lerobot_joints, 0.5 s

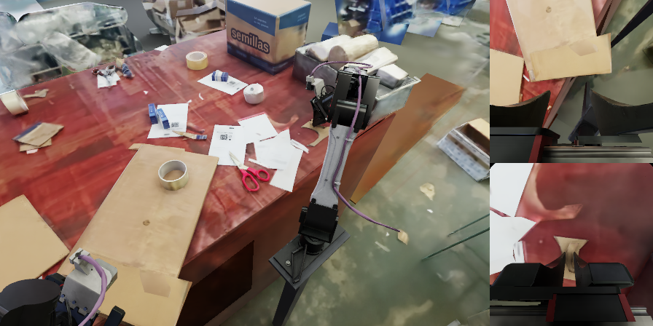R joints -59 136 113 -54 -37 -64, 318 -716 27, 61 16 -78, 17 -98 -7, 17. L joints -61 49 45 -48 -9 9, 132 158 145, 43 -46 -77, -87 -44 -22, 87. Camera -132 6 697, 51 -42 -75, -63 -77 0
{"right_j1.pos": -59.3, "right_j2.pos": 136.2, "right_j3.pos": 112.9, "right_j4.pos": -54.2, "right_j5.pos": -37.3, "right_j6.pos": -63.6, "right_grip.pos": 20, "left_j1.pos": -61.2, "left_j2.pos": 48.6, "left_j3.pos": 44.7, "left_j4.pos": -47.9, "left_j5.pos": -9.0, "left_j6.pos": 9.3, "left_grip.pos": 100}

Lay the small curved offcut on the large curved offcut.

{"right_j1.pos": -60.1, "right_j2.pos": 133.3, "right_j3.pos": 108.1, "right_j4.pos": -49.1, "right_j5.pos": -38.3, "right_j6.pos": -63.7, "right_grip.pos": 0, "left_j1.pos": -61.2, "left_j2.pos": 48.6, "left_j3.pos": 44.7, "left_j4.pos": -47.9, "left_j5.pos": -9.0, "left_j6.pos": 9.3, "left_grip.pos": 100}
